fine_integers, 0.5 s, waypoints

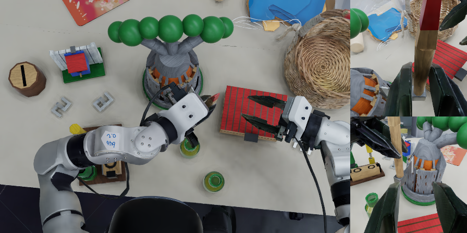R 303 -143 190, 32 94 -14, 95 -32 0, 32. L 306 -67 200, 62 -68 -38, -77 -63 -12, 14. Camera 96 -14 917, 24 2 -97, 7 -100 0
30251,-14294,18982,-15718,-11187,-13568,3206,30572,-6666,20022,20700,-10783,14678,1389

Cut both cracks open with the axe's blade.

30260,-14285,18975,-15715,-11187,-13569,3300,30674,-6746,20282,20662,-10670,14767,32
